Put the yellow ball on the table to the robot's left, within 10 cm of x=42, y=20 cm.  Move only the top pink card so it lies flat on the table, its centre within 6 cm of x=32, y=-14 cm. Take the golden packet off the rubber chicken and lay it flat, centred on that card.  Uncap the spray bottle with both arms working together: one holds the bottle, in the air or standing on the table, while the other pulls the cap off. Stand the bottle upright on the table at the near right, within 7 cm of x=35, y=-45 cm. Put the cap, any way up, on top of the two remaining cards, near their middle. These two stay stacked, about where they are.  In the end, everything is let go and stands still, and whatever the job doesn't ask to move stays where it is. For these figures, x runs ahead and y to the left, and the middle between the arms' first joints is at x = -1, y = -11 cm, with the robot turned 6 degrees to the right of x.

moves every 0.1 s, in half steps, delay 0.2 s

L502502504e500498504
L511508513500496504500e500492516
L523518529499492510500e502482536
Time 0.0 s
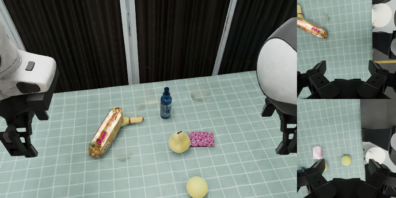C548 R560608323501600500500500400085e562526204 L438610324502600501503500400085e437525206

L540528542499492514500e506474559
L553536552501490514500e508472575
L567546555503488514500e511474584
L587556553503490514500e514476594
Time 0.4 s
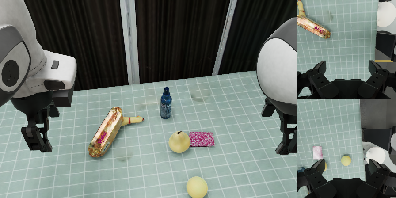C548 R560608323501600500500500400085e562526204 L445615331494600500509501400085e438522216

L607568550505490513500e519480605
L624576543505490509500e525488609
L638584529506492505500e529496610
L652588512504494500500e533504610
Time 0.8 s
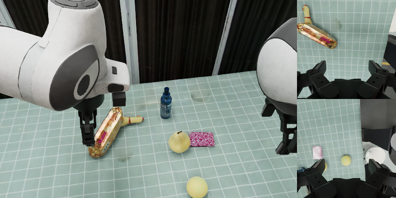C548 R560608323501600500500500400085e562526204 L466629341486599503517505402085e442518235

L659590495504494496500e535512604
L660588475503492492500e536518596
L651580460499492488500e535522586
L640570450497494486500e532524574
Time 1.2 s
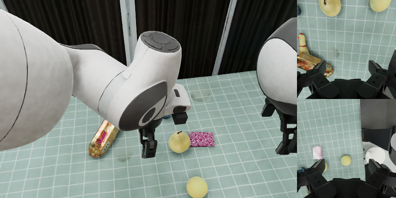C548 R560608323501600500500500400085e562526204 L499647339488599504522507403085e448520255

L622556448495494487500e528524563
L598546450495494489500e525524551
L573532459497496492500e518518536
L541516476499498494500e510510519
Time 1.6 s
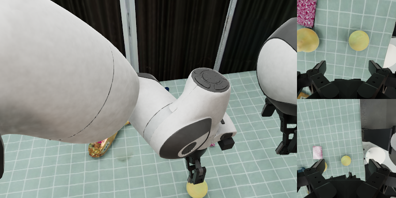C548 R560608323501600500500500400085e562526204 L526660327498600500526501403085e454524268

L513506493e503504506
hold
hold
hold
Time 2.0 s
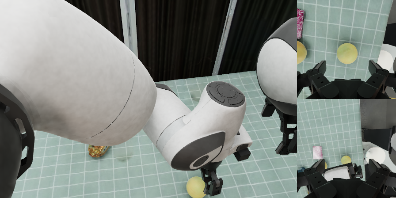C548 R560608323501600500500500400085e562526204 L530662324500600500527500404085e456526272

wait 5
L500528500
L500556500
L502578500
L504574502
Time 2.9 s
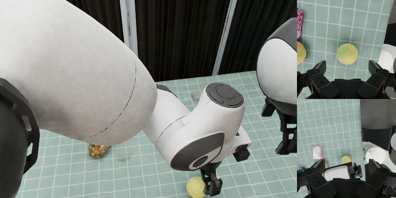C548 R560608323501600500500500400085e562526204 L531667324500600499527499404085e458528275

L502552504
L502540502
L500520502502500500460
L500506502502500500460
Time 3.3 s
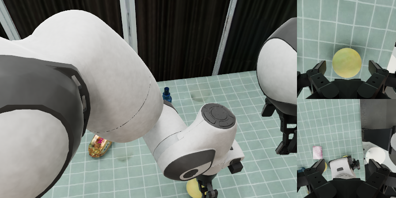C548 R560608323501600500500500400085e562526204 L531680324500600499527499404085e461534284

L500496500502498500460
L500496500500498500460
L498498500500500500468
L498498500500500500477
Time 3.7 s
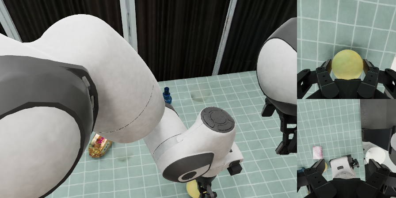C548 R560608323501600500500500400085e562526204 L531681324500600500528500404053e462535285

L498454500500500500478
L500408498500500500478
L498422500500500502478
L496474496
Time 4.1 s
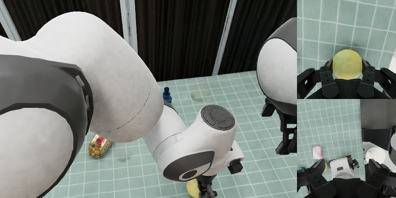C548 R560608323501600500500500400085e562526204 L531673325501600500528500404052e461533282

L503520494
L502512504
L501492506
L500494500
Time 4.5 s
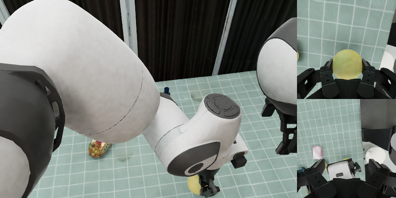C548 R560608323501600500500500400085e562526204 L531670324500600499528499404052e458529278

hold
hold
hold
hold
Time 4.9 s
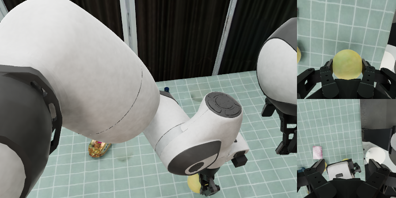C548 R560608323501600500500500400085e562526204 L531669324500600500528500404052e458529277

hold
L473502505500498500490
L445502508500496500490
L425500510500494500490
L427498506502494498490
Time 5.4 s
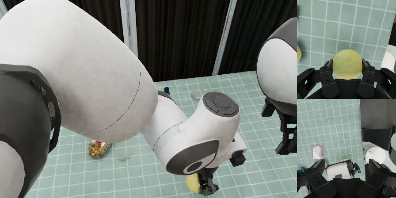C548 R560608323501600500500500400085e562526204 L526670325500600499529499404052e456528276

L435498505
L433500505500496500490
L431500509500494500490
L433498509500494500490
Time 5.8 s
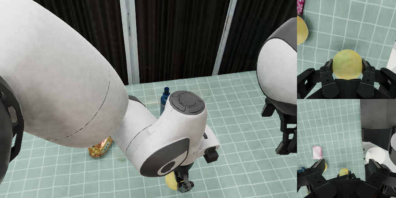C548 R560608323501600500500500400085e562526204 L511670327500600500533500406052e452525272

L433500505
L433500507500496500490
L433500507502494500490
L431500507500494500490
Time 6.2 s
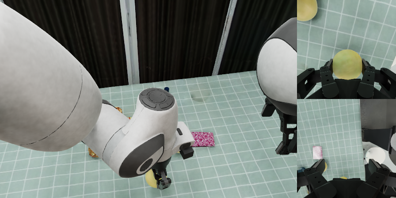C548 R560608323501600500500500400085e562526204 L497670329500600500537500407052e448523268

R494522515500500500485 L431500507500494500490
R487544531500500500485 L433500509
R481562542500500500489 L433500507502496500490
R481558542 L433500505502494500490
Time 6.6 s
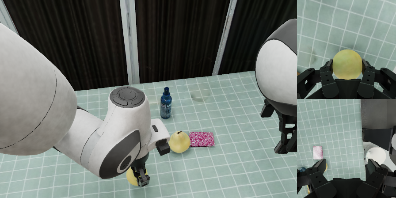C548 R560612325501600500501500400072e562525207 L483671331500600499540500408052e446522266

R484550539 L433498507500494500490
R484550539 L433500509
R484554541 L433500509500496500490
R484552541 L433500505500494500490
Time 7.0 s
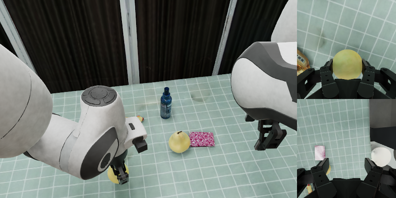C548 R556624333501600501501501400070e561520221 L469671333500600500544500410052e443521264

R482552540 L433498505502494500490
R482552540 L433500507
R482554540 L433500509500496500490
R484554539 L433502509500494500490
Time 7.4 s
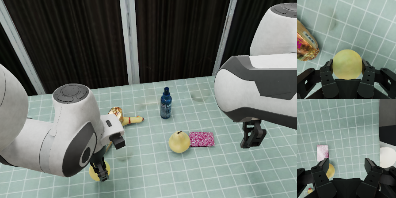C548 R553635341501600501501501400070e561518235 L455671335500600500548500412052e440521263

R484552539 L433500509500494500490
R484552541 L435502507
R486552541 L435502509500496500490
R486554541 L433502509500494500490
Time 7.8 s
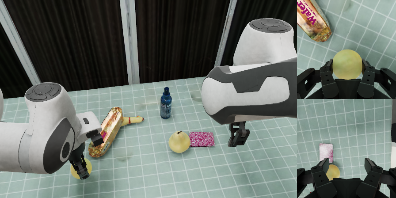C548 R550646349501600500501500400070e560518251 L441671336500600500551500414052e437521263

R486554541500498500500 L433502509500494500490
R484554541 L433502509
R484552541 L435502509498496502490
R484552539 L435502509498494502490
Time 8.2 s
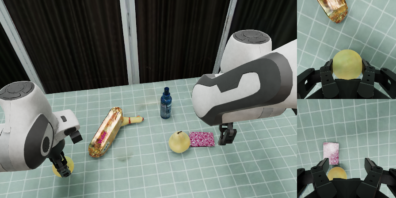C548 R547657357500600500501500400070e559522265 L427671338501600501555500416052e433521265

R491530525 L461500506
R492528521 L467508505
R492526521 L470512503500498500490
R489536525 L459514506500496500490
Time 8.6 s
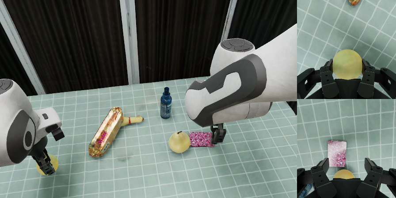C548 R544664363500600500501500400070e558526277 L417672340500600500557500418052e430522267

R494526517 L474508503
R499514512 L494512503
R497510512 L500518502
R495518512 L496524502
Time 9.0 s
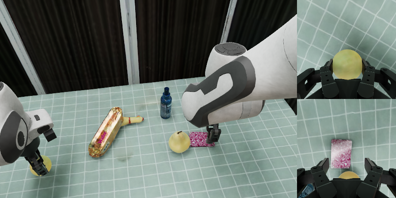C548 R543669366500600501501501400070e558529282 L412674340500600500558500419052e427524270

R497518514 L494518501
R499514510 L496512502
R499512510 L496512500
R495514510 L496516502
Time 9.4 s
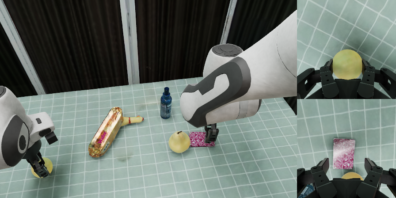C548 R542672368500600500501500400070e557531285 L411678340500600500558500419052e425525274

R497514510 L496514502
R499508506 L498506502
hold
hold
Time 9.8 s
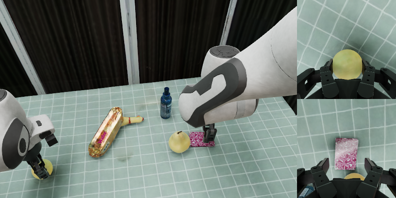C548 R541675370500600500501500400070e557532287 L410681340500600500558500419052e424526276

hold
hold
R500522502500510500500
R500542504500520500500
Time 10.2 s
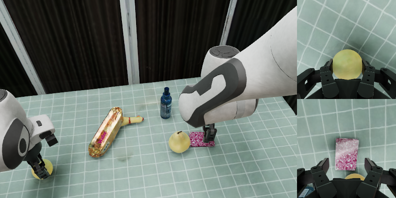C548 R541675370500600500501500400070e557533288 L410681341500600500558500419052e424526276

R498558504500512500500 L500500498500500500533
R498554504 L500500500500500500533
R500532504 L500500500500500500533
R502516502 L500500500500500500525
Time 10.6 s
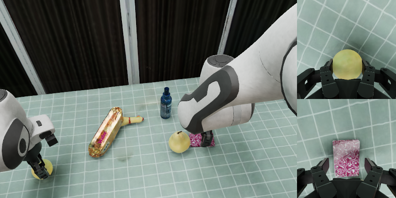C548 R541684370501600500493500400070e556536292 L410680340500600500558500419061e425526276

R500506502 L500470500500500500515
R500504500 L500446500500500500507
R500506500 L502434498
R500504500 L502466496
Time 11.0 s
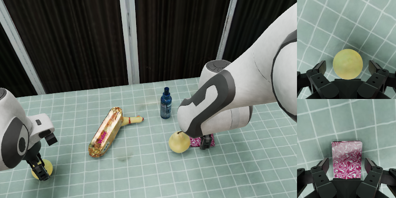C548 R541686370501600500493500400070e556538295 L410675341499600500558500419085e426525273

R500504502 L502484498
R500504502 L500482500
R500504500 L500470502
R500504500 L502472498
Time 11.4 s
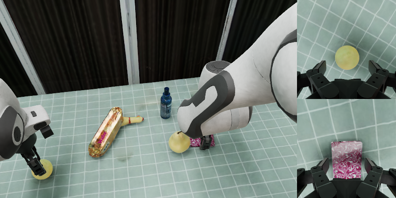C548 R541687370501600500493500400070e556539295 L410669341500600500558500419085e429522265

L502484498
L502490498
L502488500
R500504500 L502484500
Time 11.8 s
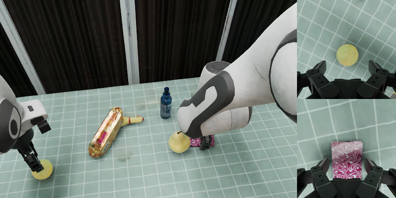C548 R541687370501600500493500400070e555539295 L410664341500600500558500419085e431520261

R500504500 L502484500
R500504500 L500490500
hold
hold
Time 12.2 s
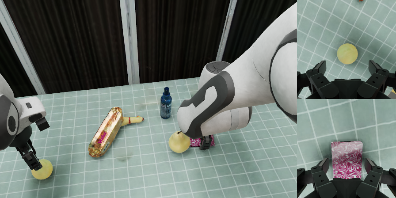C548 R541687370501600500493500400070e555539295 L410661341499600500558500419085e432520259

hold
hold
hold
hold
hold
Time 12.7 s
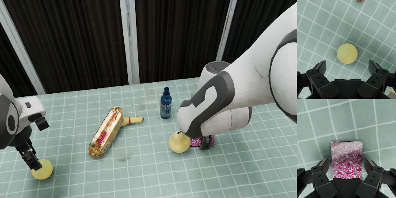C548 R541687370501600500493500400070e555539295 L410662341500600500558500419085e433520259

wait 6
R500492500
R500482500
R500484500
R500490496
R500498496
hold
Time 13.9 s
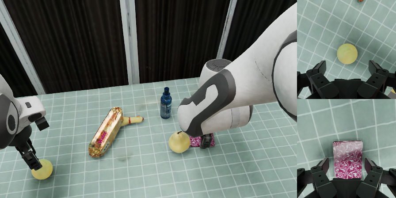C548 R541685370501600501493501400070e556538294 L410662341500600500558500419085e432520259

R498496500500502502474
R498496500500502502474
R498496500500500502478
R500498498498498500488
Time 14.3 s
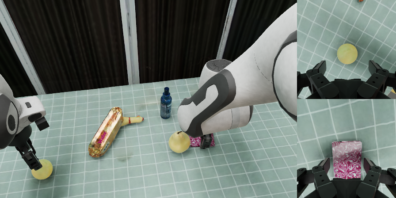C548 R541685370500600500492500400056e556538294 L410662341500600500558500419085e432520259

R500502496498500500492
R500500500500500500492
R500500502500500500492
hold
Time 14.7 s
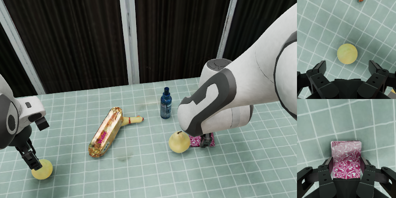C548 R541685370500600500493500400053e556537294 L410662341500600500558500419085e432520259

R500486500
R500470500
R486468484
R473480469
R470496465
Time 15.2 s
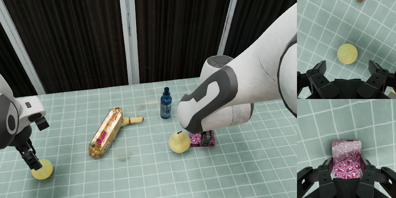C548 R541681370500600500493500400053e556536292 L410662341500600500558500419085e432520259

R484498484
R493492491
R491492487
R486494482
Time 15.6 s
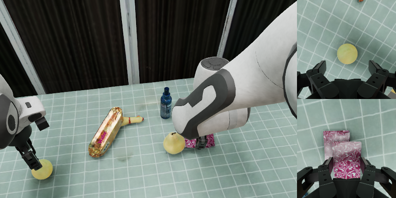C548 R536680365500600500493500400053e554533288 L410662341500600500558500419085e432520259

R488494485
R491496491
R491496489
R489496489
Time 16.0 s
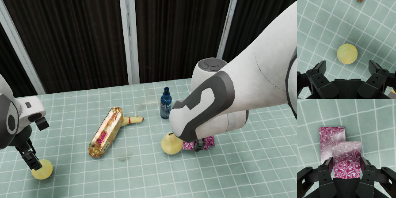C548 R534679363500600499493499400053e554532287 L410662341500600500558500419085e432520259

R491496489
R496496496
hold
hold
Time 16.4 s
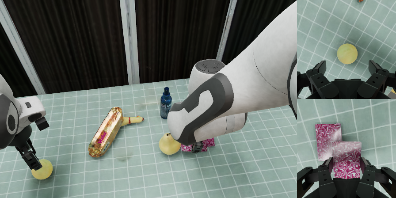C548 R532679361500600500493500400053e553531285 L410662341500600500558500419085e432520259

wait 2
R509498473
R518496444
R516496423 L525498515502494496500
R506496428 L547498527507486495500
R489500434 L562496537507484495500
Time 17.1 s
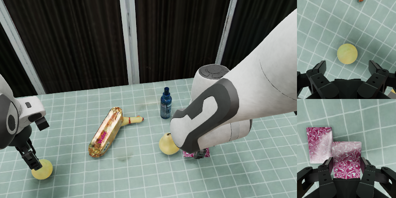C548 R535678351501600499493500400053e554529281 L411661341501600500560500420085e433520259

R481500434 L559498534507486495500
R464500442 L551496533507486495500
R451500453 L553496534507486495500
R437500467 L557498532507486495500
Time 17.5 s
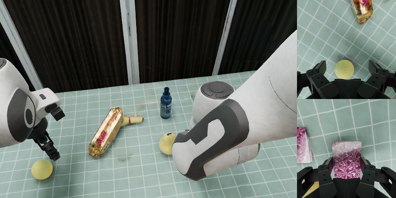C548 R531678338500600500493500400053e553525274 L423660349505600506568501427085e434520261

R436500475 L557496536507484495500
R438500477 L555498536507484495500
R438502477 L555496534507486495500
R436502477 L555496534509486495500
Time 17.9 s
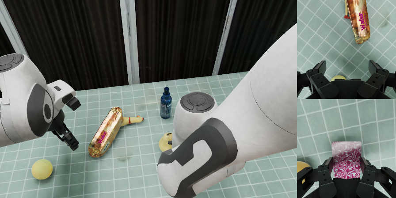C548 R518678332500600500493500400053e549525272 L435660356508599511576501435085e436521264

R436502479 L553496532509484495500
R463502488 L532500519504490496500
R469506489 L528500517502494496500
R471510491 L526498521504490496500
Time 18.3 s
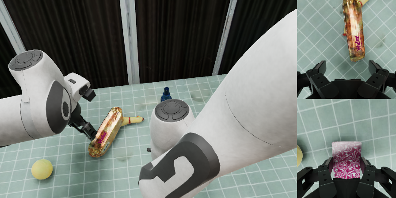C548 R505678327500600500493500400053e546525272 L446659362510598516582501442085e437522267

R457510485 L536496524504490496500
R473506491 L523500510
R492512499 L513500509502496500500
R498520502 L511498511504496500500
